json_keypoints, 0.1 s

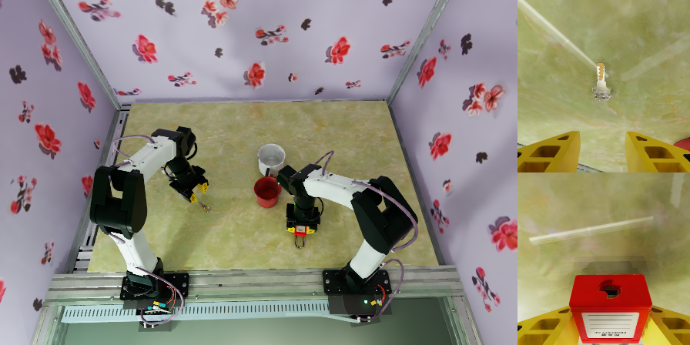R 161 -146 27, -27 1 -96, -13 -99 3, 38. L 271 185 73, -23 -25 -94, 76 -65 -1, 30. Camera -162 -8 947, 51 -1 -86, -2 -100 0
{"right": {"points": [193.1, -146.7, 142.3, 164.7, -117.2, 25.8, 157.3, -174.9, 27.6]}, "left": {"points": [298.1, 215.5, 186.2, 289.9, 168.8, 73.1, 251.9, 201.1, 73.5]}}

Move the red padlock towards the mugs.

{"right": {"points": [189.9, -144.5, 146.2, 160.7, -129.4, 30.3, 157.2, -149.6, 30.4]}, "left": {"points": [298.1, 215.5, 186.1, 289.8, 168.7, 73.1, 251.5, 201.2, 73.6]}}
